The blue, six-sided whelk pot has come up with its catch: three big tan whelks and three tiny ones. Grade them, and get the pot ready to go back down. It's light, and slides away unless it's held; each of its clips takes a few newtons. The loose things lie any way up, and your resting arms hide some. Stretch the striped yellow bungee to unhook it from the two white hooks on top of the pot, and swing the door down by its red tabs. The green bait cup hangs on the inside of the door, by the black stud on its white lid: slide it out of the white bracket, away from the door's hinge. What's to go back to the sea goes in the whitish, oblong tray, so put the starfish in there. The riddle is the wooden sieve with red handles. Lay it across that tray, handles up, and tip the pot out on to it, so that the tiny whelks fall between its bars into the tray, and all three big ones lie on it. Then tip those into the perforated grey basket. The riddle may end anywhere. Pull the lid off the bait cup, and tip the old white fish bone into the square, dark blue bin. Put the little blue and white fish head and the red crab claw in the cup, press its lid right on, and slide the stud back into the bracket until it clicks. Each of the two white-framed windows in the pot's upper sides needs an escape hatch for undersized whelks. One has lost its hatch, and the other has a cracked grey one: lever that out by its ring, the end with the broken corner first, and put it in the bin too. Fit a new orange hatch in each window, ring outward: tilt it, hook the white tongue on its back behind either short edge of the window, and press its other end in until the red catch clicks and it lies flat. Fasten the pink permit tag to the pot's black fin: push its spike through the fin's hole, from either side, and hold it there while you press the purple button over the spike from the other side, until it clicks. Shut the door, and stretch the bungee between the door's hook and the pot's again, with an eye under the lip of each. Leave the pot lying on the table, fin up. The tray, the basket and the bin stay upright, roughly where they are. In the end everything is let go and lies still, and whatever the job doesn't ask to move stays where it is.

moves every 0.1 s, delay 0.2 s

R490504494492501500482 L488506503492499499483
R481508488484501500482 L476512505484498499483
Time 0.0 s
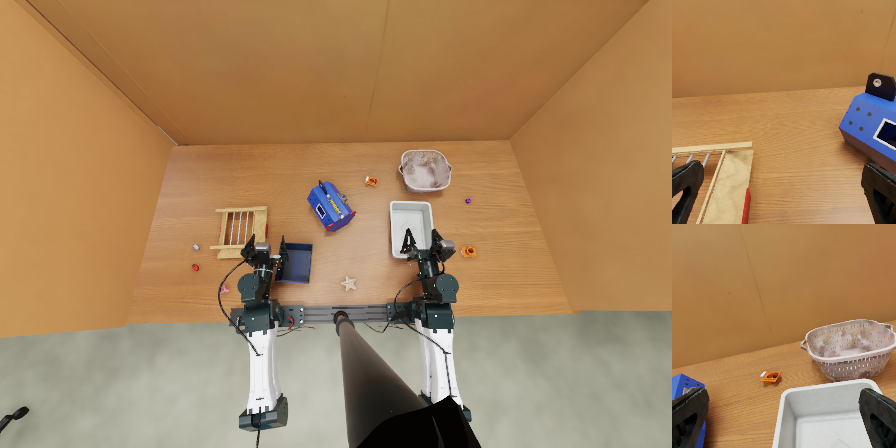C570 R567678309494498600596527506093 L444687306502510600600508498093

R478500483482504500492 L471510507480499498493
R487489483484510500500 L476496509483504499500
R493495485482514500500 L478493511484506500500
R495498486482517500500 L476496511484507501500
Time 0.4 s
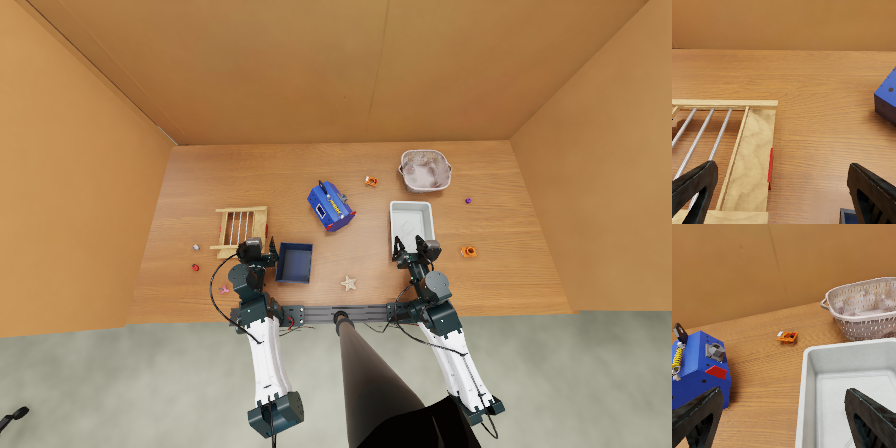C570 R554685303483524596596526510076 L432697307493536593600502506077

R493496487483517502500 L474496512484506502500
R489494488484517505500 L471495513484505503500
R484495489485516507500 L468495515484505503500
R478498489484514509500 L464496515484503504500
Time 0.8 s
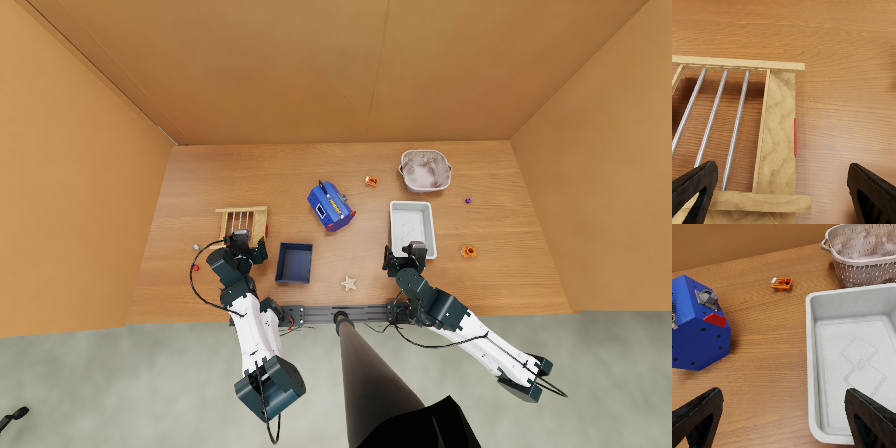C570 R548690295494555583598517496076 L422703309498564577600496506077

R474502488483512509500 L462497515484502504500
R470506486482509509500 L459498514483501505500
R467511483480507509500 L464508519487501506500
R467514481478505508500 L471516525493501507500
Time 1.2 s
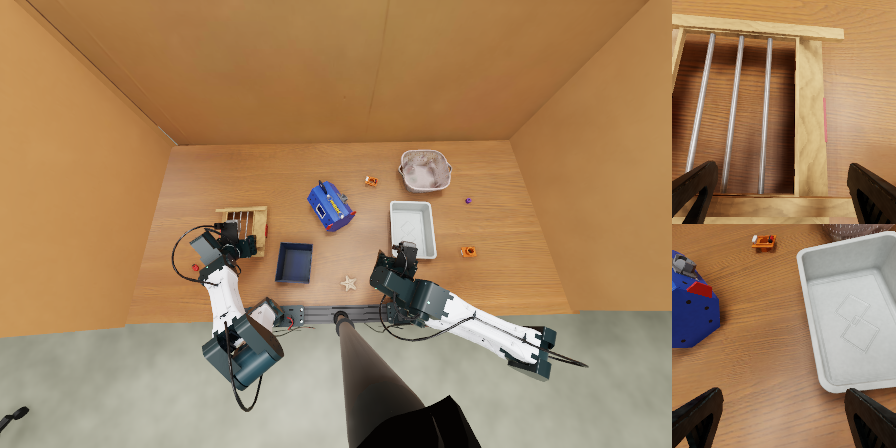C570 R542692291501569572597516483076 L414707311503579561600493505077

R474509485483504507500 L481513520497501506500
R473511483482503506500 L488502514499501505500
R471515481480502504500 L493494510501501504500
R466519478477502504500 L493489511503501504500
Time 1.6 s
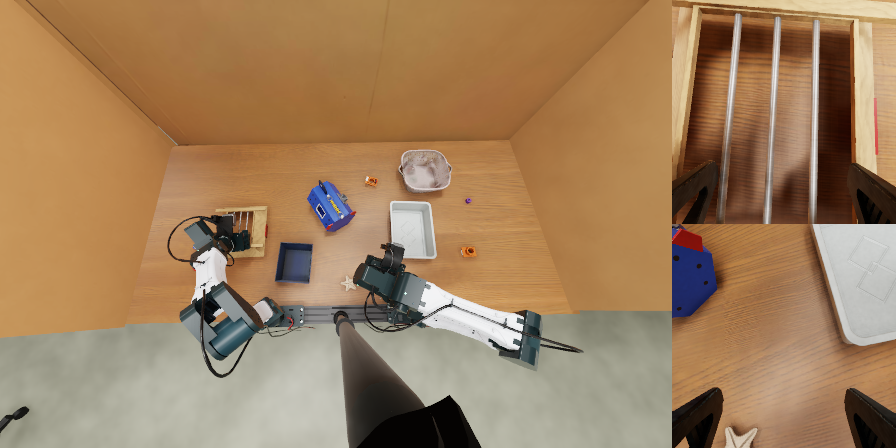C570 R534698287502583556596515475076 L408714314500585553600495507077

R466523476474502503500 L494488511503501504500
R465524475473501503500 L494488511503502503500
R464522475473501504500 L494488511504501503500
R465521476474502504500 L495491509503501503500
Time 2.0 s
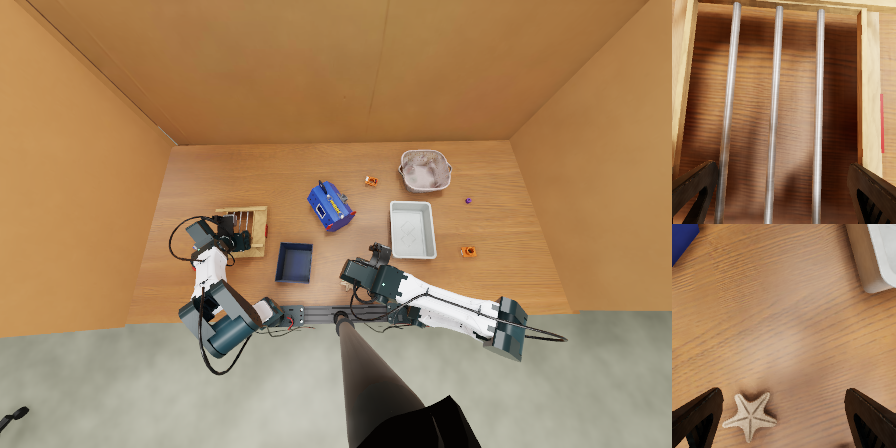C570 R524707280504595530595506469076 L407713315499584554600497506077

R467519479477502504500 L498496505
R473514483481502504500 L499498503
R480513489487502504500 L499498502
R486513494492501503500 L499500500
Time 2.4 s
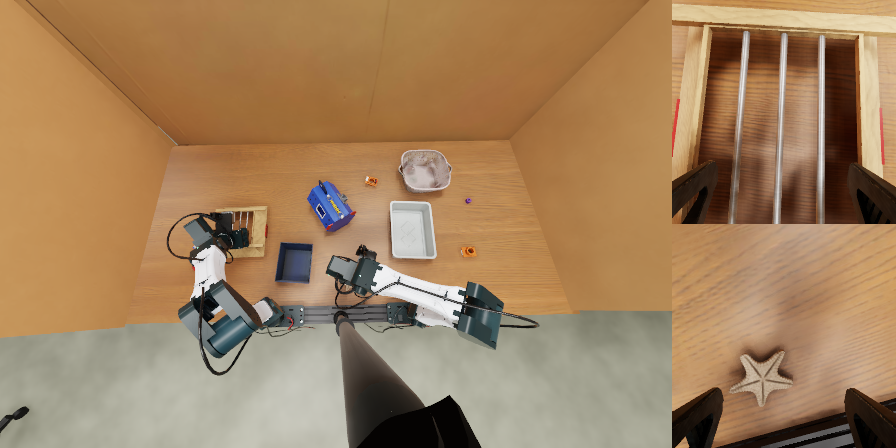C570 R517713274503600509595500468076 L407712317498583555600498506077

R490513497495501502500
R495513498496501501500
R498513498497501500500
R501514497497501498500
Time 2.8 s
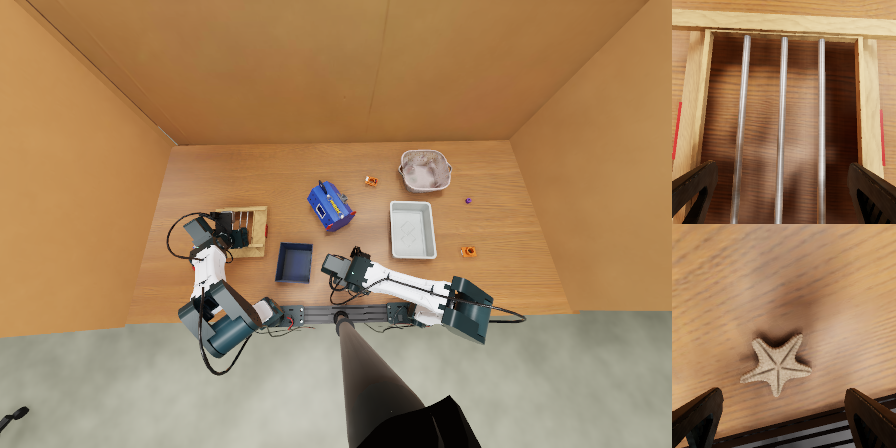C570 R512716272499600503594502467076 L407712317498583555600499505077

R503515497496501497500
R503515497496501497500
R504514497497501498500
R504511497498501498500
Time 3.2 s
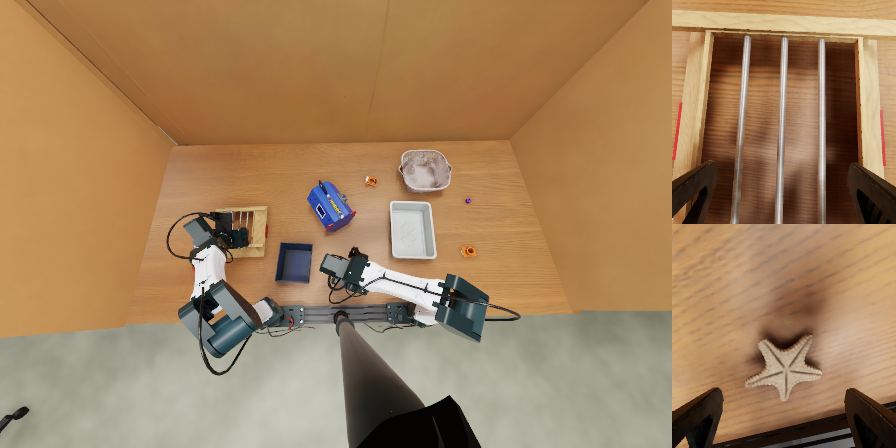C570 R511719272499600502594502467076 L407712317498583555600499505077

R505508498498500498500
R504506498
R504506498
R504506499
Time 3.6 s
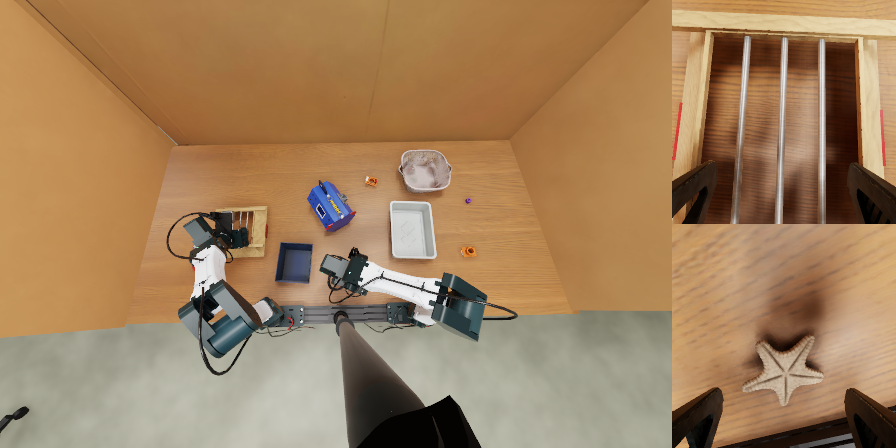C570 R512720272499600501594501466076 L407712317498583555600499505077

R504506499
R504506499
R502503499
hold
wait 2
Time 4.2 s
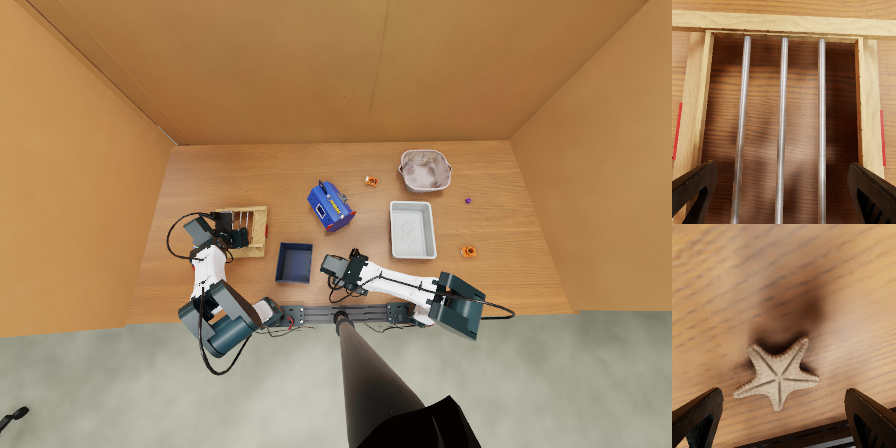C570 R512722271500600500594500466076 L407712317498583555600499505077

R498503501 L500501505
R496505502 L499502509
R496508502 L498505511
R497509501 L500506511
R499508501 L501507509
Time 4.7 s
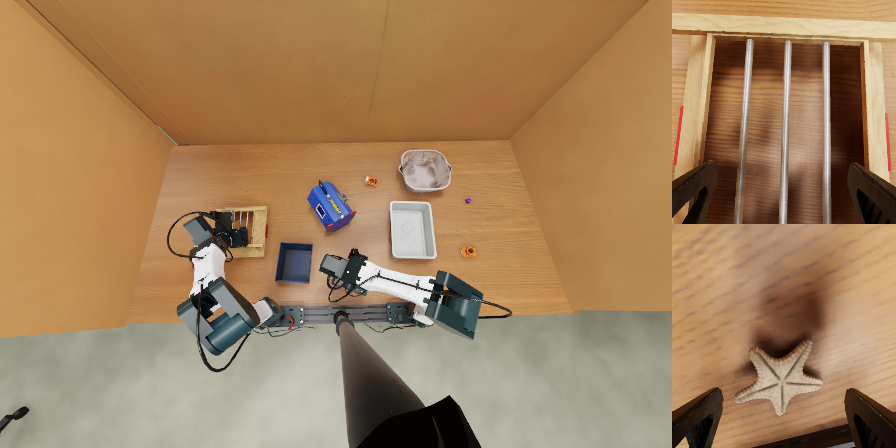C570 R511723272500600499594500466076 L406713319497583555600500505077

R501508500 L502506507
R501508500 L502506506
R501508499 L502506506
R501508499 L502507506
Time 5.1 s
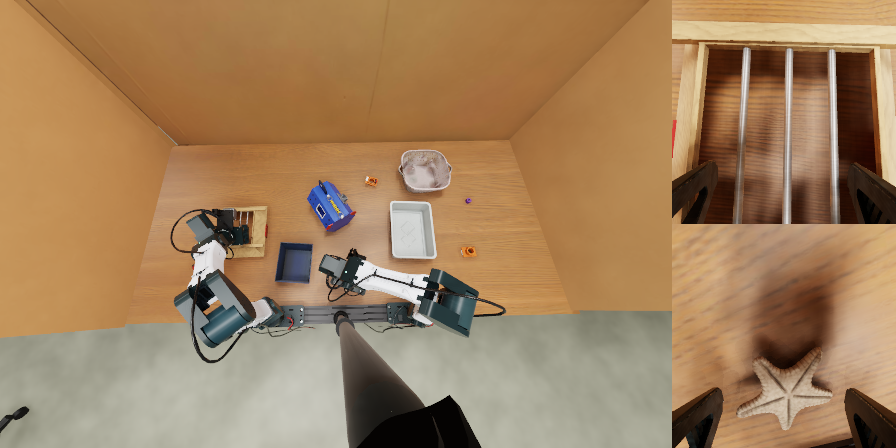C570 R511726272500600500594500466076 L405715322497583555600500504077

R501507499 L502506504
R501504499 L503504502
L502502501
L502501501
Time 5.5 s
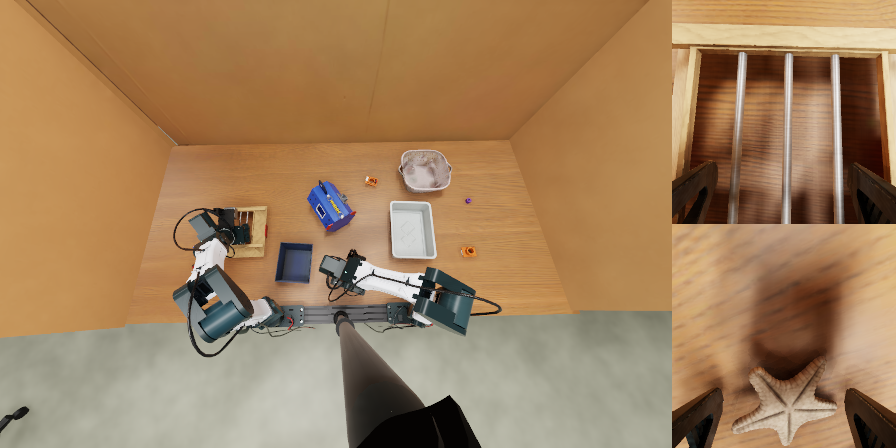C570 R511728272500600499594500466076 L405717323497583555600500504077

L502501500
L502501501
L502501501
hold
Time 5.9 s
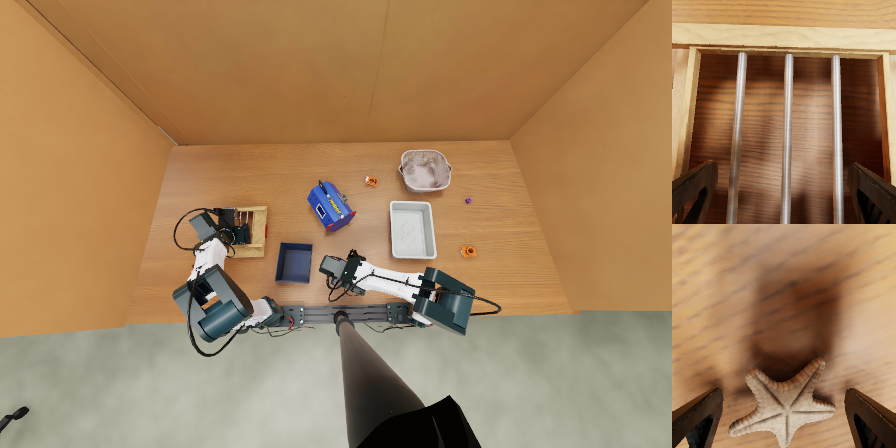C570 R511728272500600499594499466076 L405717323497583555600500505077

hold
hold
hold
R499500500500500500460 L500500500500501500460
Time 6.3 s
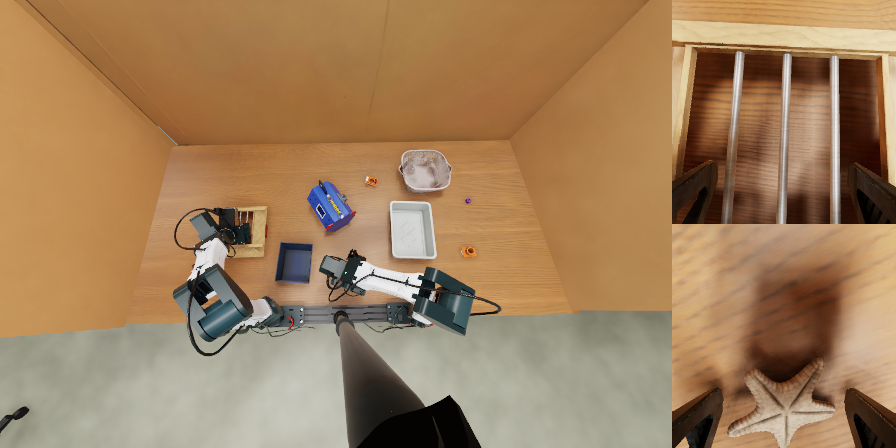C570 R511728272500600499594499466076 L406717323498583555600499506077

R499500500500500500460 L500500500500501500460
R499500500500500500460 L500500500500501500460
R500500500500500500460 L500499500500500500460
R500500500500500500460 L500499500500500500460
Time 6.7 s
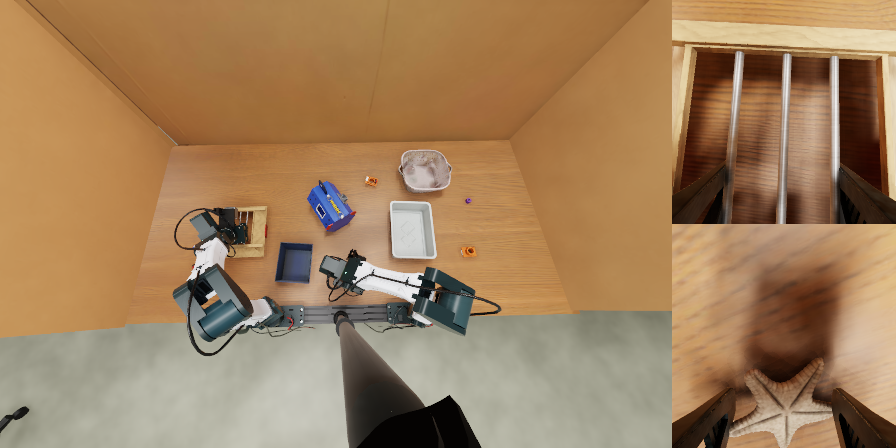C570 R511728272500600499594499466060 L406717323498583555600499506059

R500500500
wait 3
R502485502500501500490 L500489500
R504470504 L500479500
R508460511501505502490 L499473501
R506455522504507507490 L498469503503500502490
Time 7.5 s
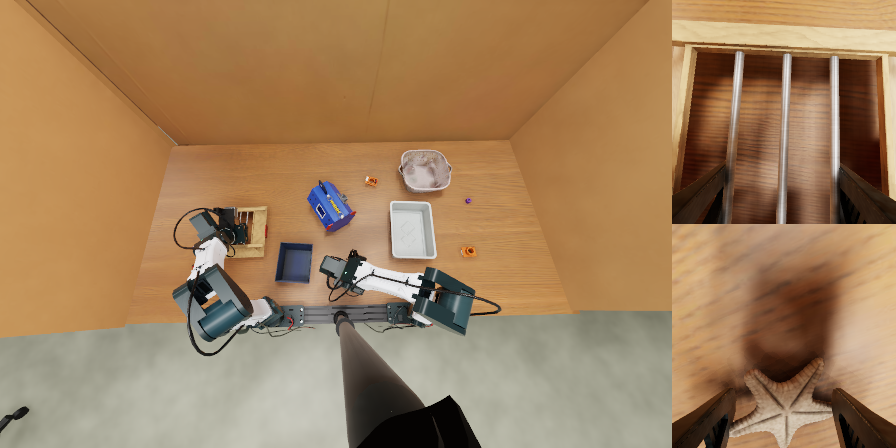C570 R515727271506600497594494466060 L406716322500585553600497506059

R511459524504508506490 L497467504505500503490
R516463524503508504490 L497467504505500503490
R519465525503508504490 L498468503504500502490
R520465527504508504490 L498468503504500502490
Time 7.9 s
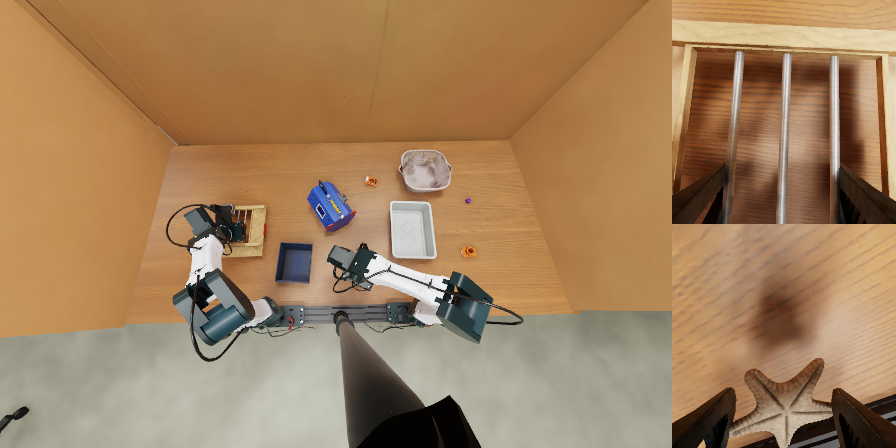C570 R522715277504600497590495456060 L406709323500585552600497506059

R522467527504508504490 L498474503504500503490
R523469528504509504490 L499481502504500503490
R525471528504509504490 L499487501504500502490
R527474529504508503490 L500489500503500502490
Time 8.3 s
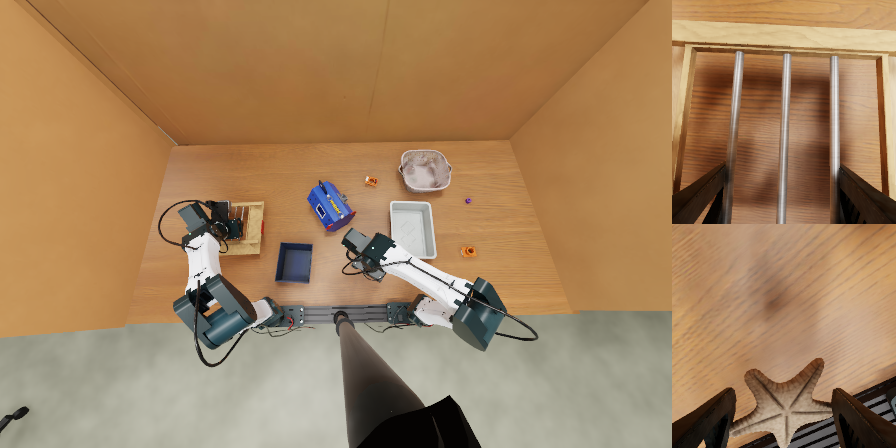C570 R531708284503600497583496445060 L406705323499585553600497506059

R529476529505508503490 L500489501503500502490
R530478529505508502490 L500489501503500502490
R531481529505508502490 L500491500
R532484530505509502490 L500495500
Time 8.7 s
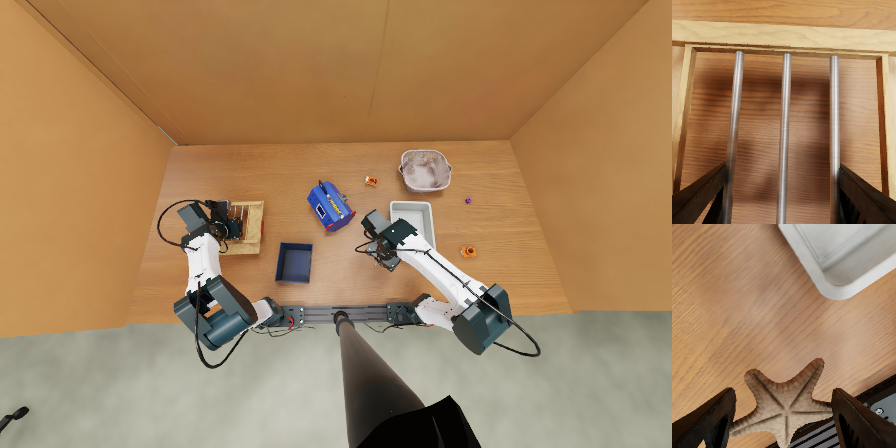C570 R541704292502600497576497435060 L406703323499584554600498506059

R534486529504509501490 L500498500
R534492528503508500490
R534497528502508500490
R533500527502508499490
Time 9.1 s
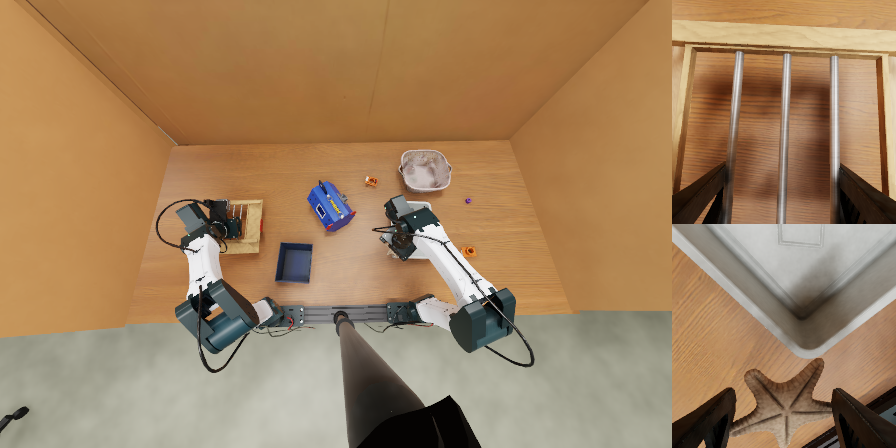C570 R554702301500600498565499424060 L406702323498584555600499506059

R532503529503508499490
R532506530504509499490
R533508529503509499490
R530515525503508499490
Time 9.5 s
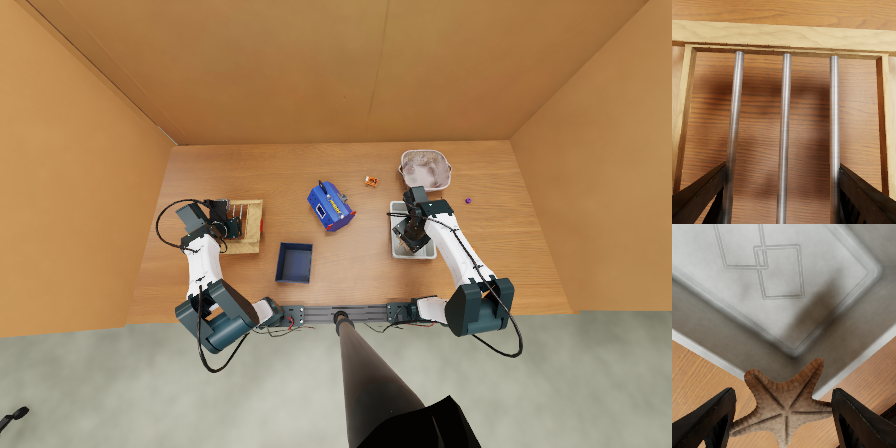C570 R563705307500600497557498418060 L406702323498584555600499506059

R525519523503506499490
R516514514502503499490
R509517504
R504519499
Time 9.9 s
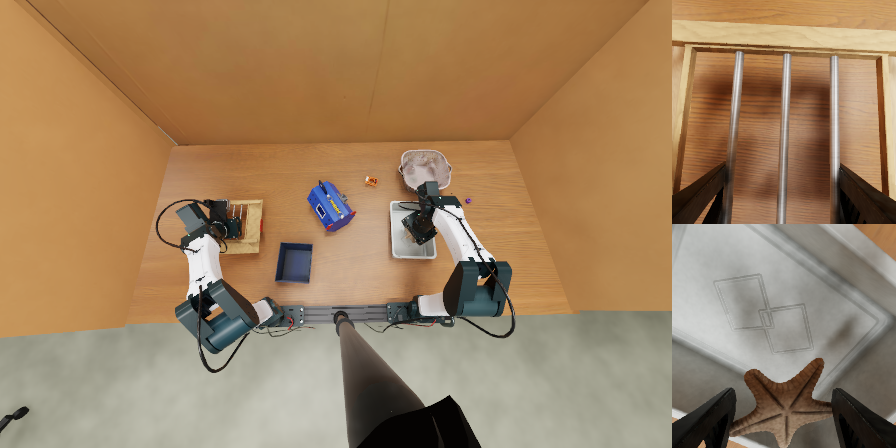C570 R571712316499600501550501414060 L406702323498584555600499506059

R504521497
R504516496
R504512497
R503511498
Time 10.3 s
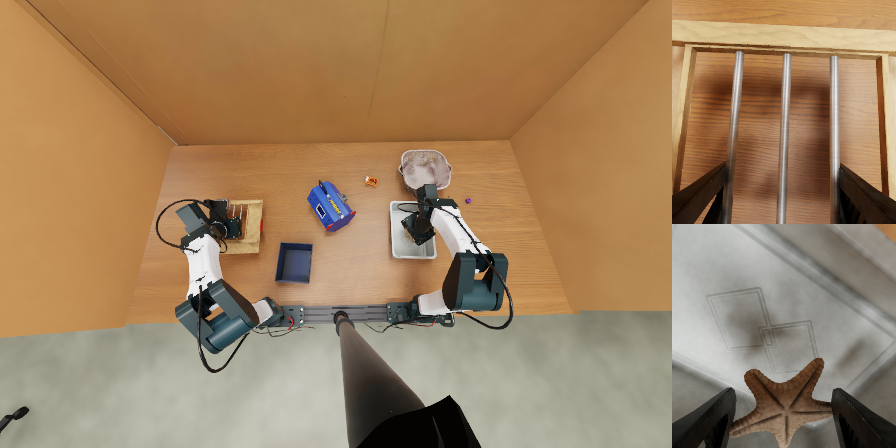C570 R571718316499600501551501414060 L406702323498584555600499506059

R503510498
R503510497
R503509498
R503509498
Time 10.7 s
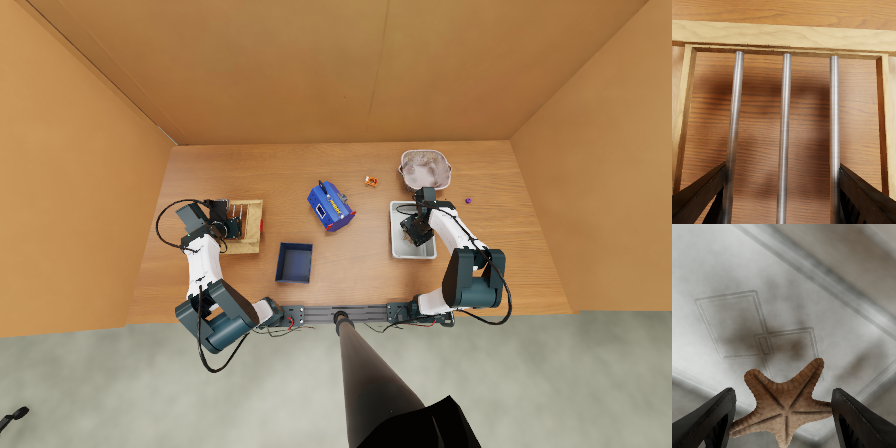C570 R571721316499600501551501414060 L406702323498584555600499506059

R503509498
R503506497
R503504498
R503501499
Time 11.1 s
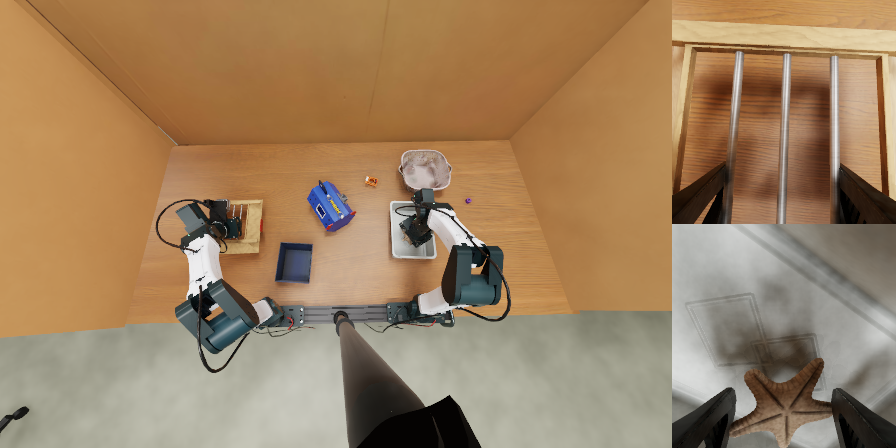C570 R571724315499600500551501414060 L406702323498584555600499506059

R503501499
R503501499
R503501499
R503501499
R503501499
R503500499
R502500499
hold
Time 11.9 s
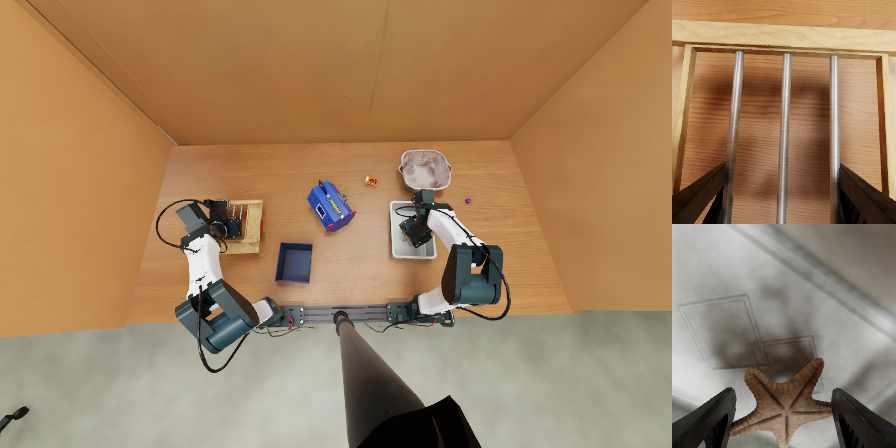C570 R572724315499600500550500413060 L406702323498584555600499506059

hold
hold
hold
R500499500500500500520
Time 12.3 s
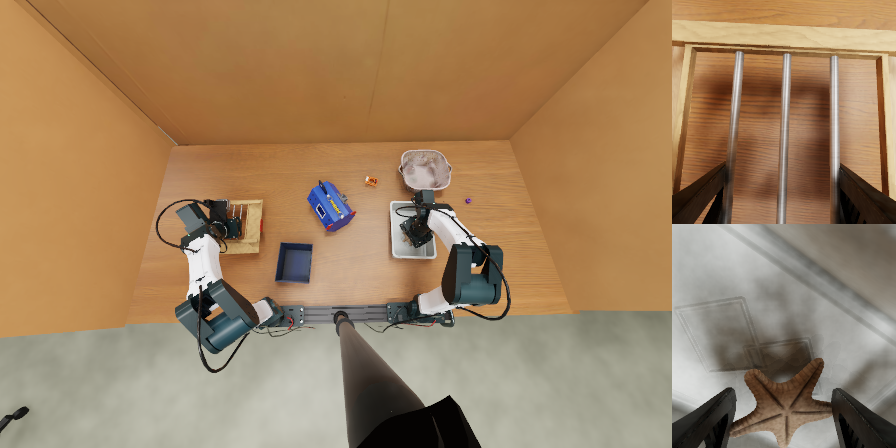C570 R572724315500600500550500413060 L406702323498584555600499506059

R500500500500500500520
R500500501500500500517
hold
hold
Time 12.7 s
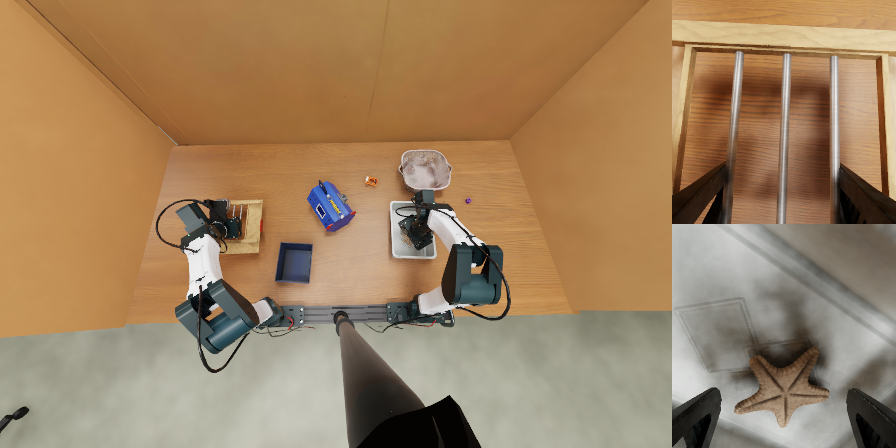C570 R572724315500600500550500413079 L406702323498584555600499506059

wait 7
R500486501 L518484500499501492490
R500473501 L536469500497502485490
R500462504 L548454505499503481490
R500455510507499500500 L552445510502503479490
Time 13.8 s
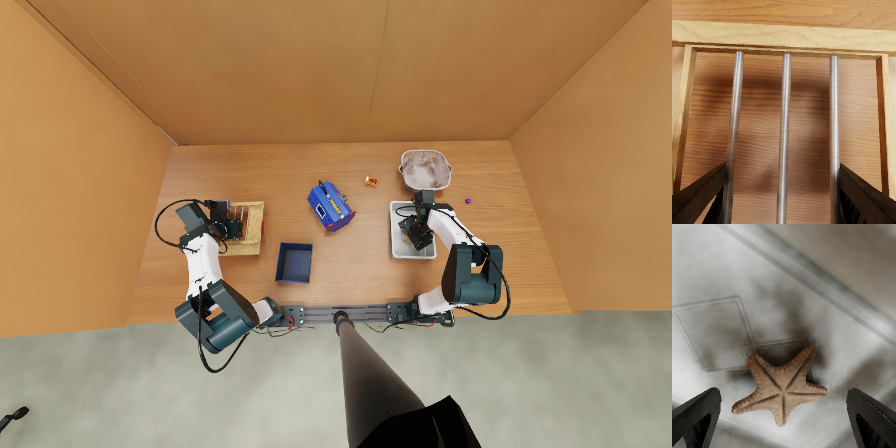C570 R572723313500600495550496414079 L410700321505587549600492505059

R498461511511496500500 L548452508502501479490
R496470509512493501500 L543461507501500480490
R494476506511490501500 L540467505500500481490
R494483503508492501500 L528477504500500486490
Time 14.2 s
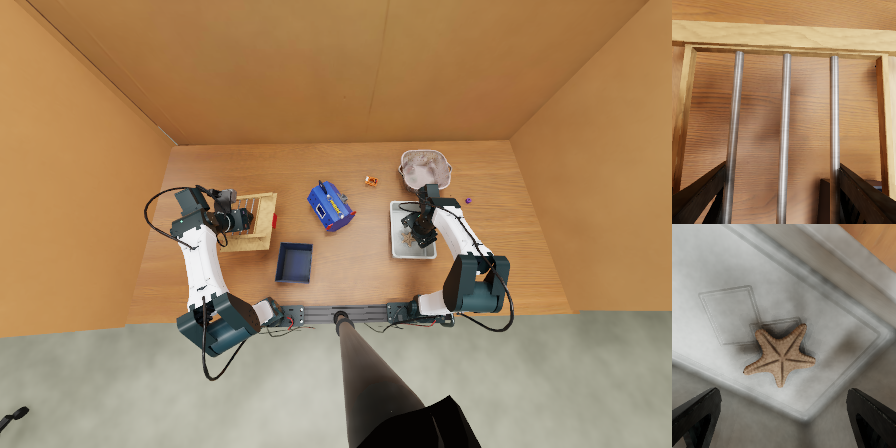C570 R572713315500600501552501415079 L425684322522585547596473502059

R493485500508490502500 L529477504500500486490
R491486499509488502500 L533476502498501484490
R489486498511486503500 L539472503498502482490
R490489498508489503500 L528480505499501486490
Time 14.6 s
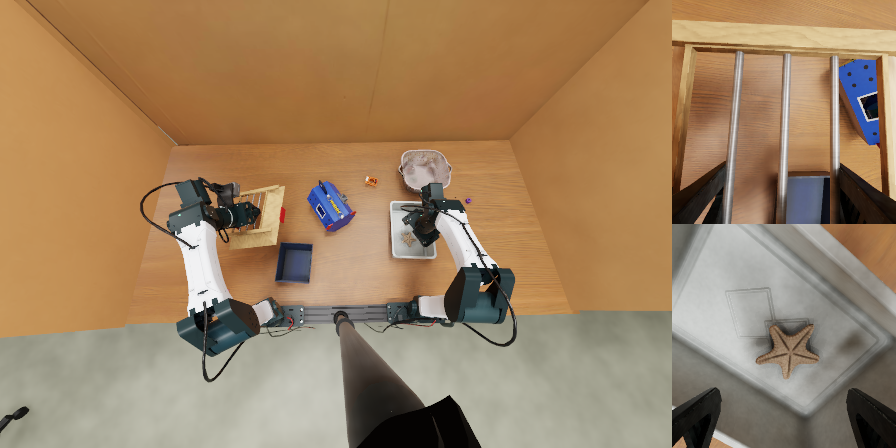C570 R572709315501600509559507419079 L434676322533582546592462502059

R488490497508488504500 L530484504498501485490
R486490497509486504500 L535485502495501482490
R485488496511485504500 L539483503495501481490
R485486497512484504500 L542483504495501479490
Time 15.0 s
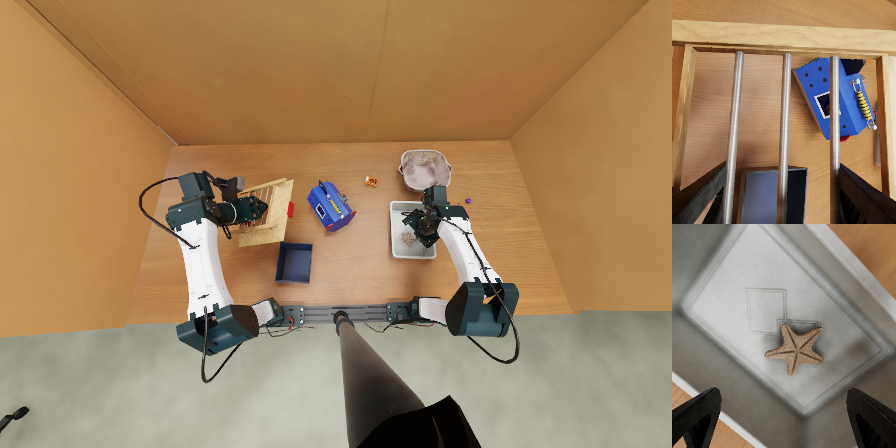C570 R571706315499598518567514427079 L443668322544578545587451501059

R484487497512482504500 L545486503494502477490
R484489497510483504500 L541489502493502478490
R484490497511482504500 L543491502493502477490
R483489497512482505500 L545492503493502477490
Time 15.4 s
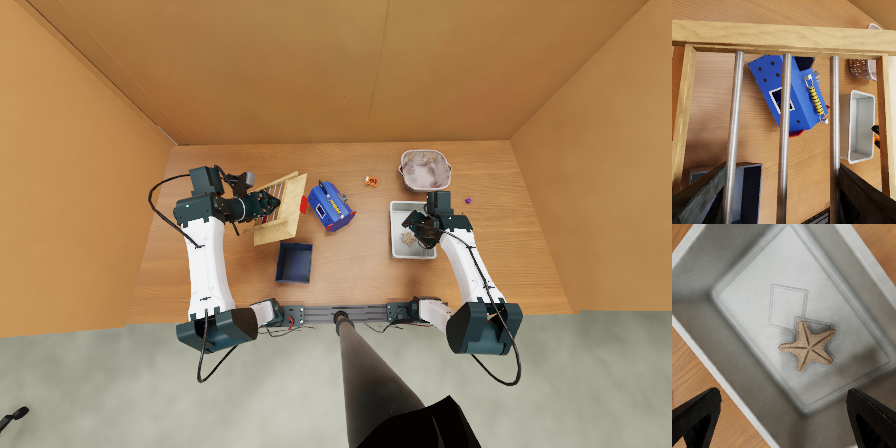C570 R569702315495596529576523439079 L456663323558570541577437500059

R484490496510483505500 L542496501493502478490
R484489496511483505500 L544503496489502477490
R485490496512482504500 L546506493488502476490
R486491496511484504500 L543504491489502478490
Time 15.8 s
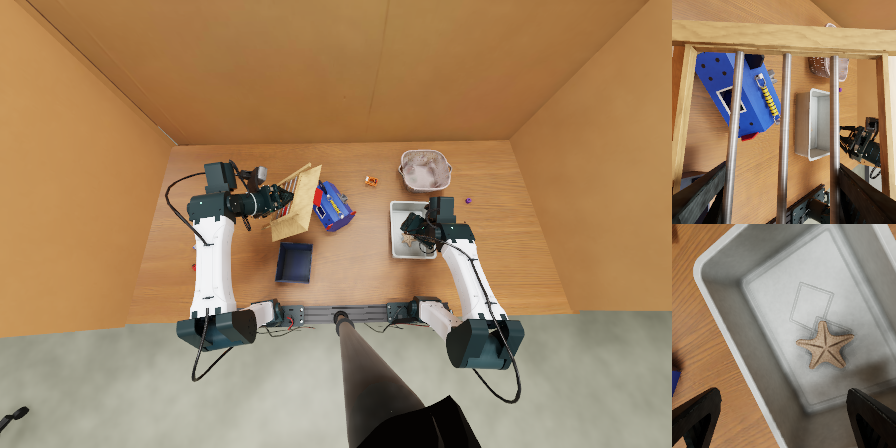C570 R566700315488592538584530454079 L467660326570559540565424499059

R485491496511483504500 L543503489488502478490
R485491496512482505500 L545503490487502477490
R486492496511484505500 L541506489486503479490
R484491496512483505500 L541508487483503478490
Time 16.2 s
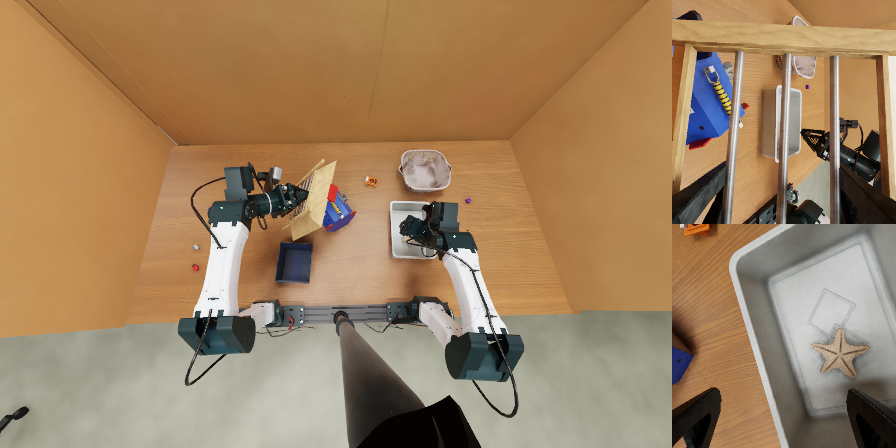C570 R564698315481587546589535470079 L481658327581545538550413496059

R483491496512481505500 L542509488483503478490
R484492496511483504500 L538509487483504480490
R484491496512482504500 L538512486480504481490
R483490495513481505500 L540513488481504480490
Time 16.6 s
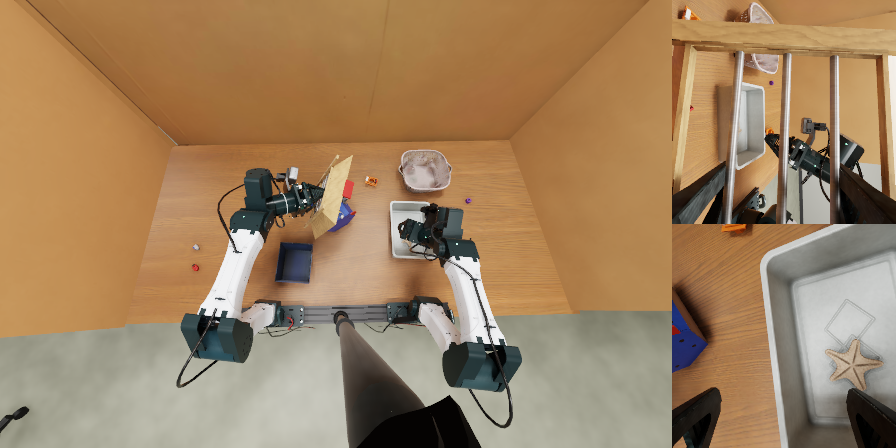C570 R561696315471580552591539489079 L496657326591526533528404497059

R484491495512483505500 L536515489481504483490
R483491495512482505500 L534529491478504485490
R482491495513481505500 L533541496478503486490
R483492495512482504500 L529546498478502489490
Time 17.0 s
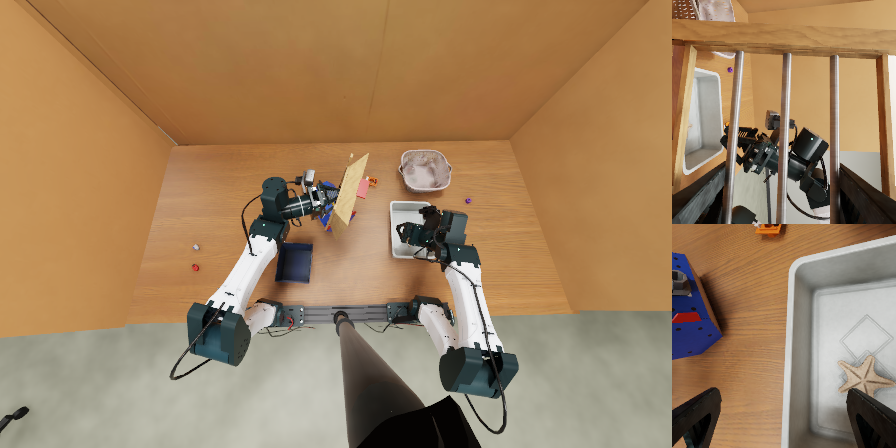C570 R559694315464575556591541504079 L507653324596508528510401496059

R483491495512482504500 L524554500477500492490
R484491495512483505500 L521555503482498492490
R484491494513482505500 L522559503483498492490
R485492494510486505500 L515552503483498496490
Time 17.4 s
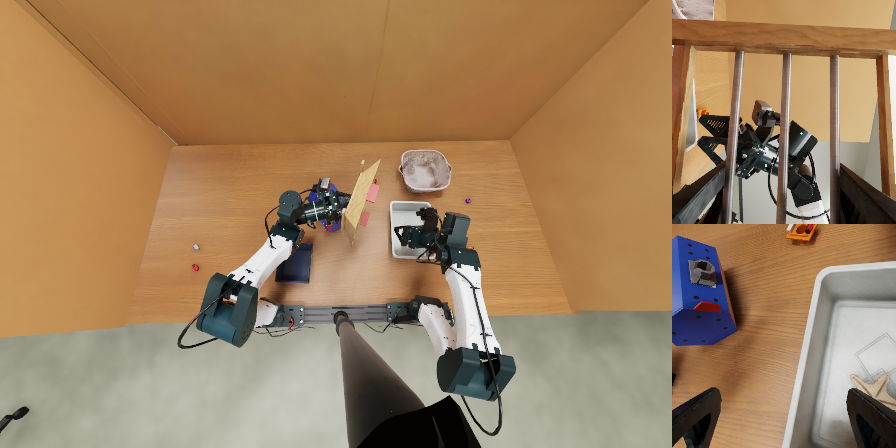C570 R557693314454568557588541523079 L518663322598495521494400502059

R483491494512483505500 L506539504484497500490
R483490494515480505500 L500522503490496500490
R481491493517477505500 L499515502494496500490
R479492493518475506500 L499517501494497501490
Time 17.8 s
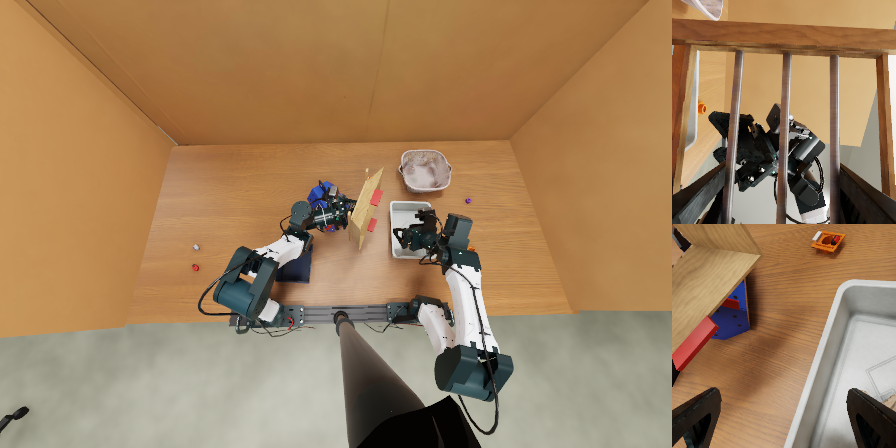C570 R555692314445561558584538539079 L521670323598494521491401511059

R479492492518475506500 L499518501493497501490
R479492491519475506500 L499518500494497501490
R479492491520474506500 L500515500495498501490
R479492491520474506500 L500510501497499501490
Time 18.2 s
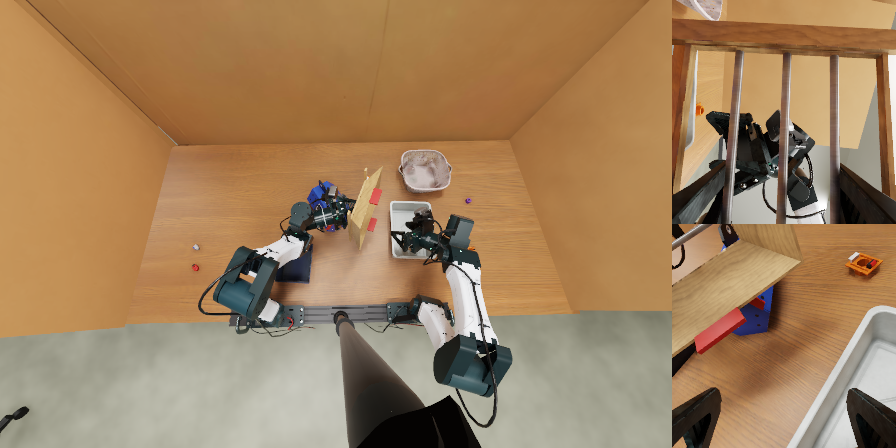C570 R552691314434553554574533558079 L520672323597495523491401513059

R480492491520474507500 L500504501
R481490491521475507500
R482488492522475507500
R483484495525476507500
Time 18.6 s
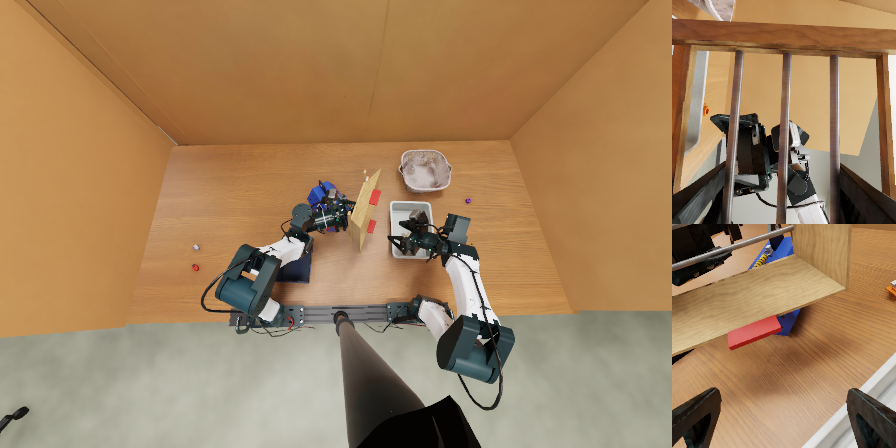C570 R547694311420543541555526579079 L520675323597496524492402516059

R483483501523482506500
R482483504519487505500
R481484503512491505500
R481489499505493506500
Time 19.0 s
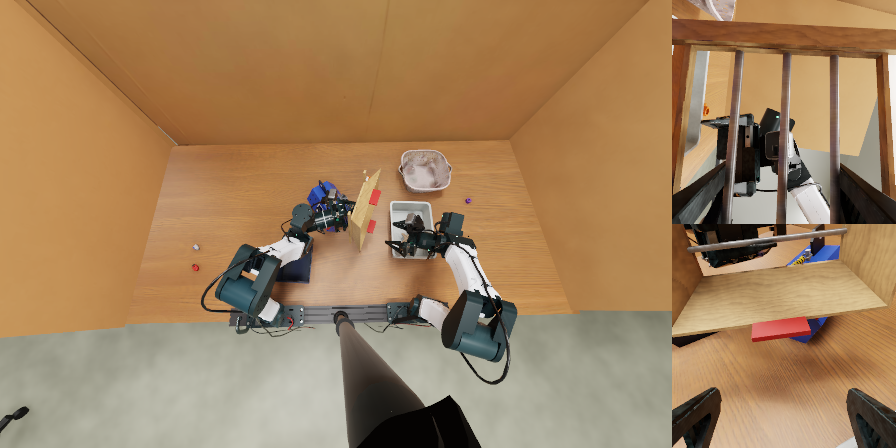C570 R544694312414536536543512590079 L520675323597496524492402516059

R482492497501495506500
R483495494498496507500
R483497493497496507500
R483497493497496506500
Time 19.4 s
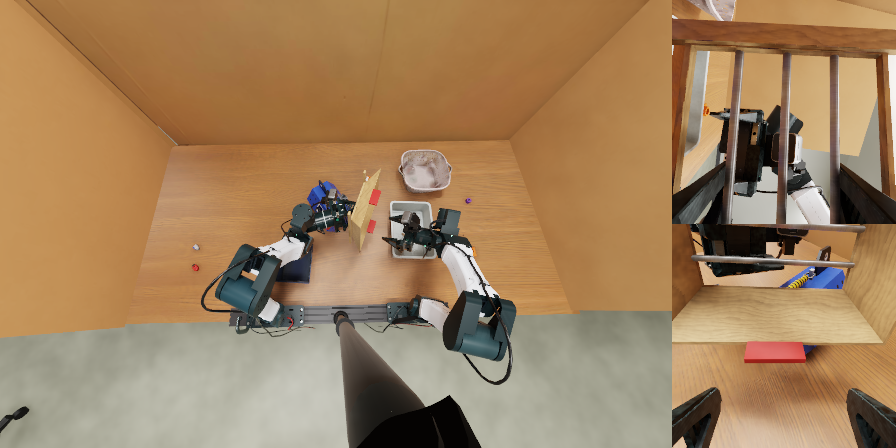C570 R541693315413534535539505592079 L520675323597496524492402516059

R486496492497496506500
R489496491496497505500
R492496491497497505500
R492496492498497505500
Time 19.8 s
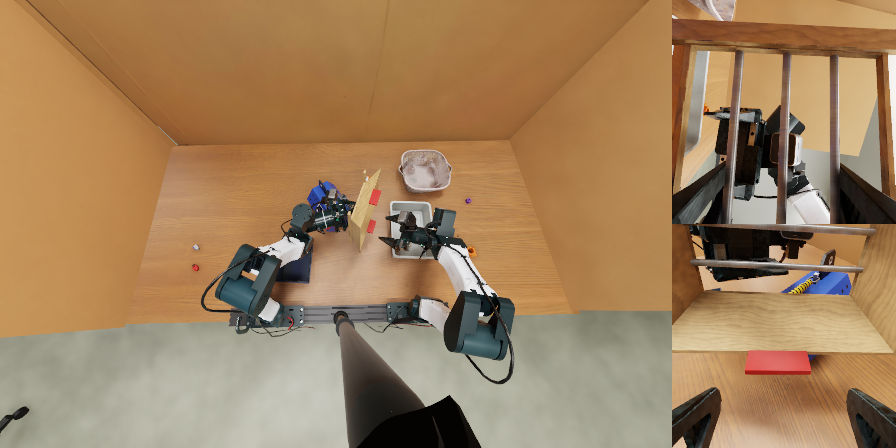C570 R539693315412533535538506592079 L520675323597496524492402516059

R492496492499497504500
R492496491498497504500
R493494493499497504500
R495494495500498503500
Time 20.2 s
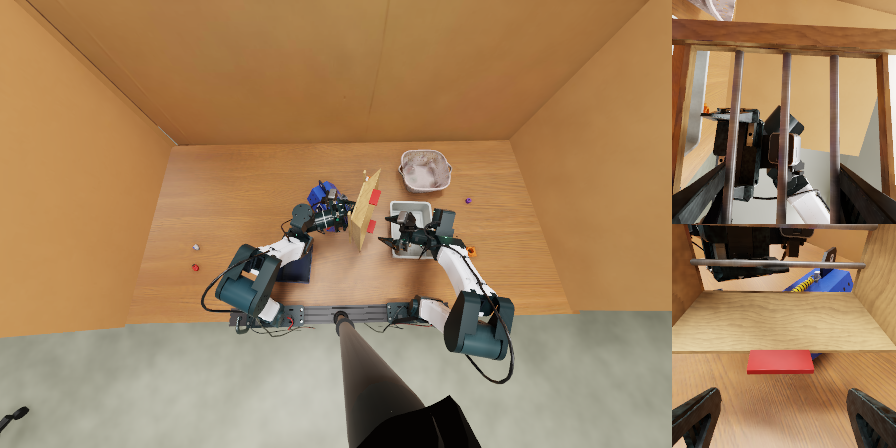C570 R538693314411532534538508592079 L520675323597496524492402516059

R497496497
R498498498
hold
hold
